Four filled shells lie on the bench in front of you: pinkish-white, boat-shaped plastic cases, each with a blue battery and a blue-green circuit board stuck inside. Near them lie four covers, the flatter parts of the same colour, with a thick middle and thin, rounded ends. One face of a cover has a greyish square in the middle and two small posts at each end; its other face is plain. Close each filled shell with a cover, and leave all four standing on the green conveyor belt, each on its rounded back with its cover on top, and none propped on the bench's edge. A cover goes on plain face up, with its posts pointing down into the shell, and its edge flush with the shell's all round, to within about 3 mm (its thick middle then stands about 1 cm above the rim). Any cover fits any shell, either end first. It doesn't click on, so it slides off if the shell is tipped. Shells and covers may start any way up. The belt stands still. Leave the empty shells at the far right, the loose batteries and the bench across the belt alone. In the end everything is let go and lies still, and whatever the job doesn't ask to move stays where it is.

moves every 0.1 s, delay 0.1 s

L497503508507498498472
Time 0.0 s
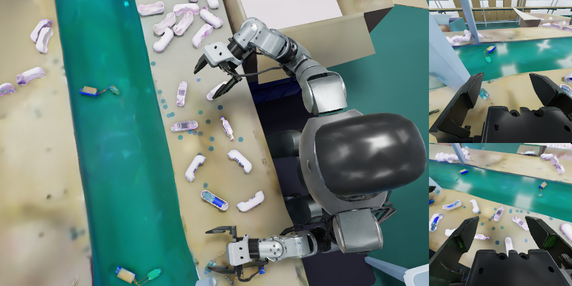C578 R494676326434558452444506583082e555672344 L496700220405530493493501600082e583692231

L494507516515496495472
L494511527519496491484
Re500500500 L497507520512499493500e489503510
L498509524511500492500
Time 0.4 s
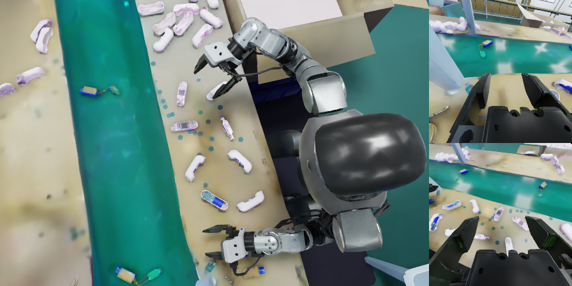C578 R494676326434558452444506583082e555672344 L494702226407536494488485598054e579694236

Re500500500 L499505517507501495500e494501503
Re500500500 L499502512505501497500e497500499
L501503519505503495500
Re500500500 L500501519505503496500e494501502
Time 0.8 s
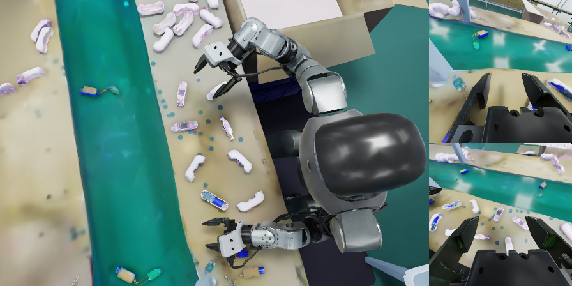C578 R494676326434558452444506583082e555672344 L494705230410543497486478597054e577694237

Re500500500 L500500514503503497500e497500498
Re500500500 L500499505e500500492
L500501519505503496500
Re500500500 L500502519505503496500e494501503
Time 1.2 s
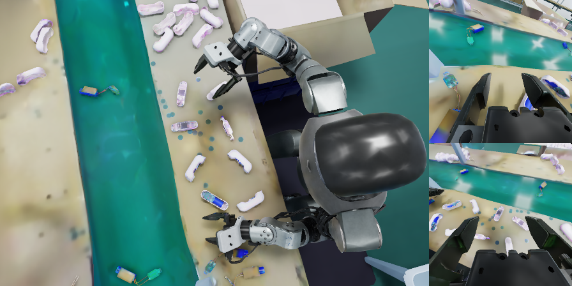C578 R494676326434558452444506583082e555672344 L494705234411546500487475596054e576694237

L501502520505503496500
Re500500500 L501501511502502498500e497500498
Re500500500 L500500508e498500496
L503500520503506496500
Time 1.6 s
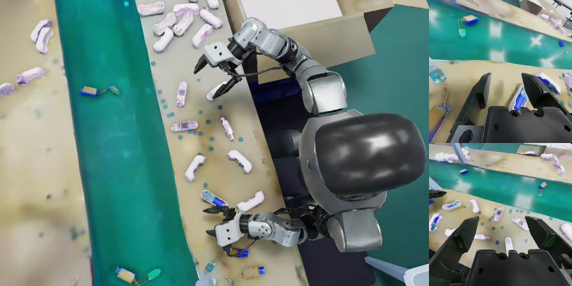C578 R494676326434558452444506583082e555672344 L494706239413550504487471595054e574694238

Re500500500 L502500519503505496500e494500501
Re500500500 L502500514502504497500e496500498
L504499520502506496500
Re500500500 L503499519502505496500e494500501
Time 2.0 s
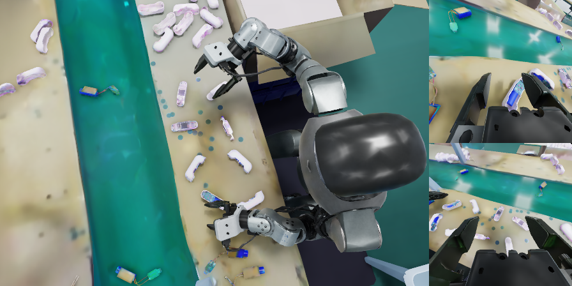C578 R494676326434558452444506583082e555672344 L495706243416553508490470595054e573694237

Re500500500 L502499514501504498500e496500499
L503500517502505497500
Re500500500 L502500515502504497500e495500501
L508500526501509495500
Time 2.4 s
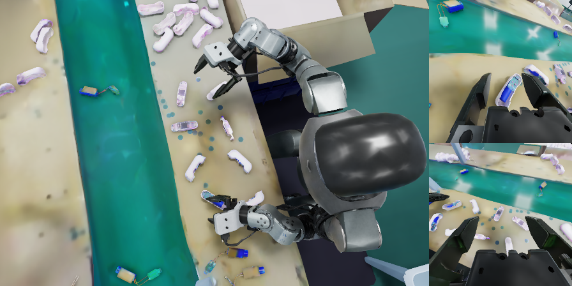C578 R494676326434558452444506583082e555672344 L496706248418556512492468594054e572694237

Re500500500 L507500520500508496500e495500499
Re500500500 L504499514500506498500e496500497
L506498520500509497500
L509498526500510496500
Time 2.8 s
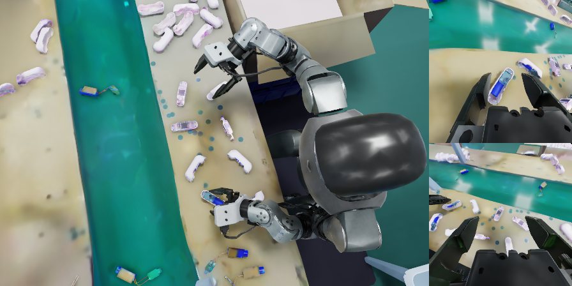C578 R494676326434558452444506583082e555672344 L497706253422560518497468595054e570694237

Re500500500 L507500521500508496500e494500502
L512500524497512497500
Re500500500 L509498519498510498500e494500496
L514498527497514497500
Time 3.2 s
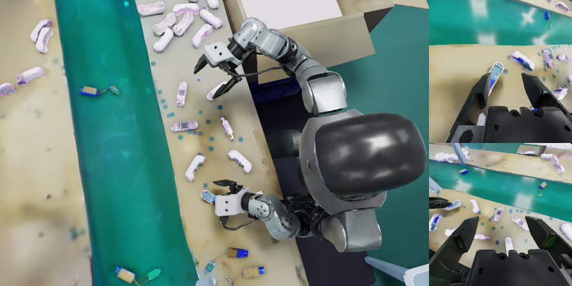C578 R494676326434558452444506583082e555672344 L500706260427563524505470595054e568694238

L510498521498511498500
L515499526495515497500
L519499528493518497500
L524500531491522498500e490499498
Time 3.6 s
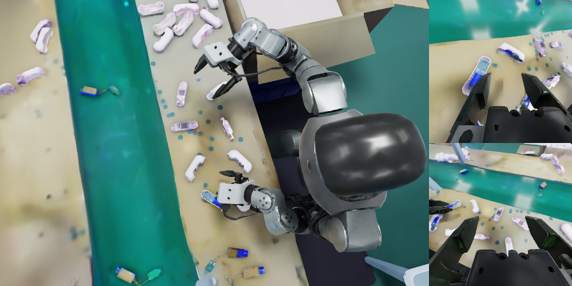C578 R494676326434558452444506583082e555672344 L504705267432567532518473595054e565694239

L526502528490522499500e491499491
L527503526490522499500
L525501525493521500500
L518502516494516500500
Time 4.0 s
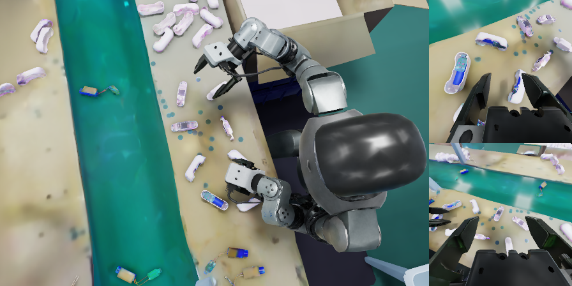C578 R494676326434558452444506583082e555672344 L512706276442572539540483590054e562694239

L515502511494514501500e490499488
L514501510494513501500e488498484
L515501511495513501500
L512500511497509500500
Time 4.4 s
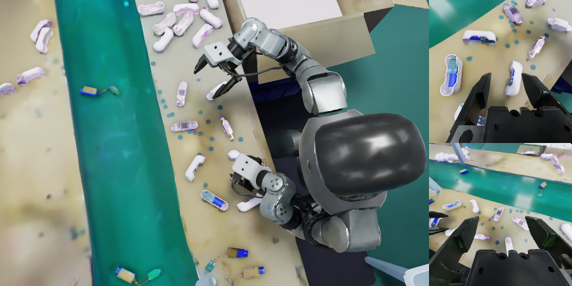C578 R494676326434558452444506583082e555672344 L517706279447574541554492584054e560693236

L509501506496508501500
L508501505496508501500e488496486
L509501505496509501500e485495483
L507501504498506500500
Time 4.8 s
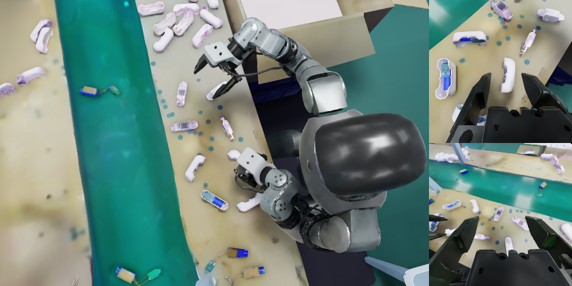C578 R494676326434558452444506583082e555672344 L520707280450576542562497579054e557693234

L505498506501503500500
L501499502
L499498501
hold
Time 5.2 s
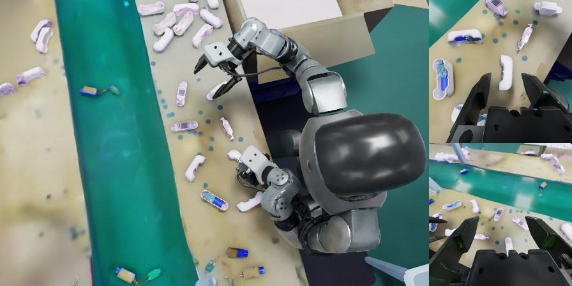C578 R494676326434558452444506583082e555672344 L522707281453577544565497576054e555692231

hold
hold
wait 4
R500503493498496498467 L500505503499502500500
R500507486496493496467 L501509506498504501500
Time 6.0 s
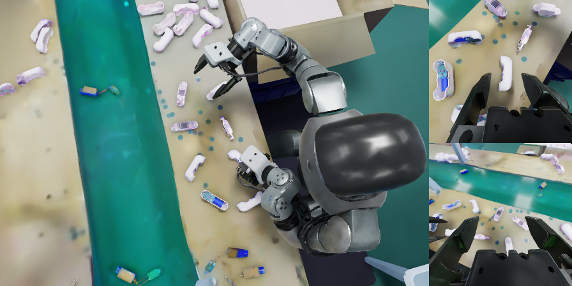C578 R494676326434558451444506583075e555672344 L522707282452576544565497576054e555692231

R500509480494490495481 L499519507497504501500
R501509478493489494500 L497526507497503501500e498498489
R502509478493488494500e497496503 L494526505e495496486
R502508478493488494500e497494504 L494522505
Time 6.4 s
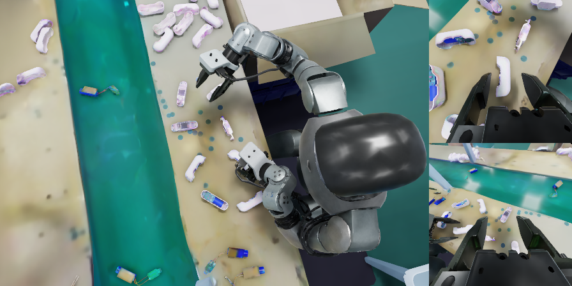C578 R494679320443558441436514576050e553672344 L521713284453577544569500573054e556692231

R503507478493488494500 L497515507
R503506478493489494500 L496513503
R504506479494489494500 L497508501500499500488
R505506479494489494500 L498505499500499500488
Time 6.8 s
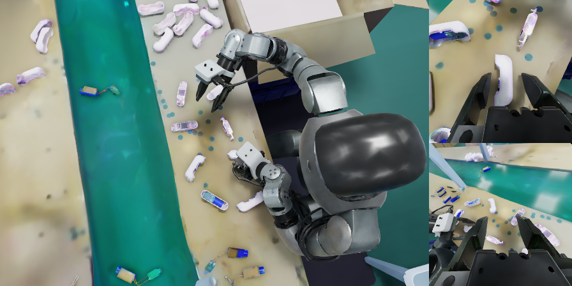C578 R494682313456556430428525565050e552671344 L520718286454577545569500572051e555691228

R505506479495488494500 L499502499500500500460
R505505480495488494500e493494502 L499502499499500500460
R507505480494488494500e494493503 L499502499499500500472
R507504480494489494500 L500502498499500500478
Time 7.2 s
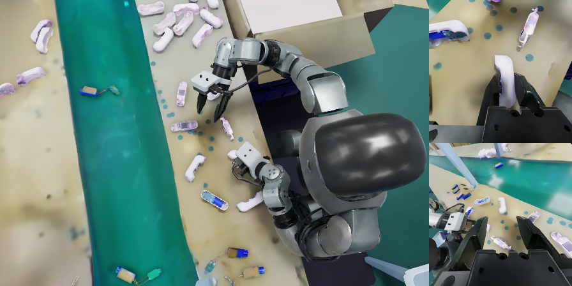C578 R496684306470555422423534553050e549671344 L520719286454576545569499572023e554691228

R507503480493489495500 L500490498499500500478
R507503481494489495500 L499478498499500501478
R508503482494489494500 L497472499499507506490
R509502482494489493500 L493472500498513511490
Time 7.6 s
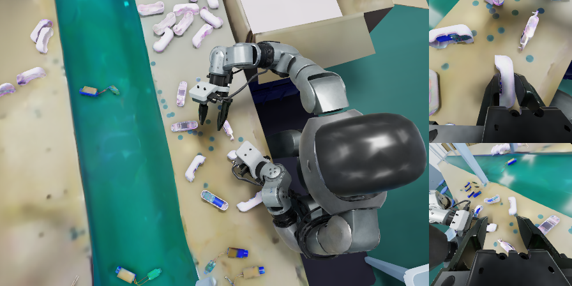C578 R498686300482551416420542542050e547670344 L520716285453577543568501573023e554691230

R510502482494488493500e491493501 L491479498496516514490e472483485
R510502482494488493500e490493501 L492483501496517514490e472480481
R506500488496492496500 L495488502496518513490
R502499494497497498500 L495488505497518513490
